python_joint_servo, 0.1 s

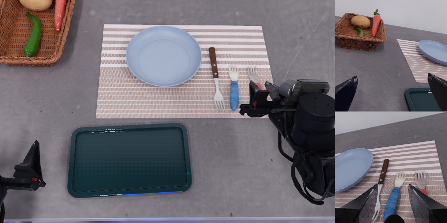R joints 8 81 23 39 -6 14, 377 -228 105, 91 24 -34, 15 -95 -26, 40. L joints 0 4 1 -8 10 -11, 237 267 125, 96 -19 -20, -14 -96 23, 88. Camera 0 3 699, 47 -4 -88, -3 -100 3
right.servo_j([0.139, 1.405, 0.395, 0.679, -0.109, 0.241])
right.gripper.move(0.040)
left.servo_j([0.004, 0.070, 0.013, -0.140, 0.174, -0.198])
left.gripper.move(0.088)

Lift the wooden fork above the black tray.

right.servo_j([0.209, 1.531, 0.552, 0.552, -0.018, 0.248])
right.gripper.move(0.039)
